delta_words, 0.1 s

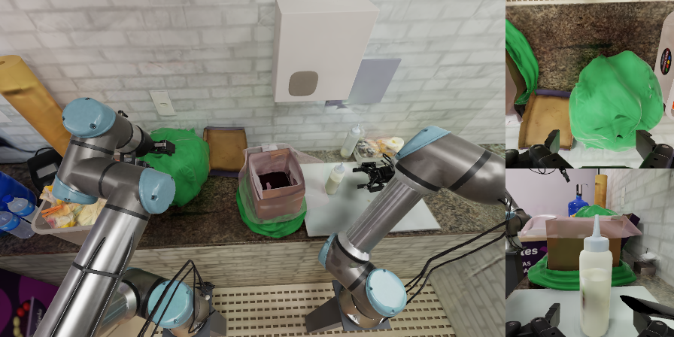R 456 851 613, -96 28 4, 4 0 100, 87. L -311 531 487, -2 86 50, -100 -1 -2, 88. Camera 967, -1 78 62, 100 1 0

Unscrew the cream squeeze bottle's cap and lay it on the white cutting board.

R left 29 down 6 away 2 tipaway 0 open 1
